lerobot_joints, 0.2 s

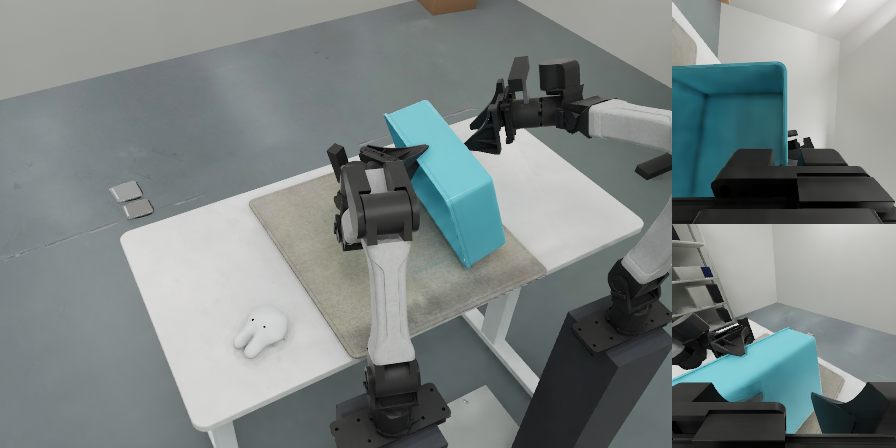R joints 2 82 59 -2 -41 -16, 399 -131 216, 66 69 -31, 72 -69 -1, 74. L joints -15 117 52 85 49 -114, 386 -8 226, 41 -88 22, 4 26 96, 5. Camera -437 547 960, 66 -29 -69, -40 -91 0
{"right_j1.pos": 2.4, "right_j2.pos": 81.5, "right_j3.pos": 59.4, "right_j4.pos": -2.4, "right_j5.pos": -40.9, "right_j6.pos": -16.1, "right_grip.pos": 100, "left_j1.pos": -14.6, "left_j2.pos": 117.1, "left_j3.pos": 52.3, "left_j4.pos": 84.7, "left_j5.pos": 49.0, "left_j6.pos": -113.8, "left_grip.pos": 6}

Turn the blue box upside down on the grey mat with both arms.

{"right_j1.pos": 2.2, "right_j2.pos": 81.6, "right_j3.pos": 59.2, "right_j4.pos": -2.5, "right_j5.pos": -41.1, "right_j6.pos": -16.3, "right_grip.pos": 100, "left_j1.pos": -14.6, "left_j2.pos": 117.1, "left_j3.pos": 52.3, "left_j4.pos": 84.6, "left_j5.pos": 48.9, "left_j6.pos": -113.7, "left_grip.pos": 59}
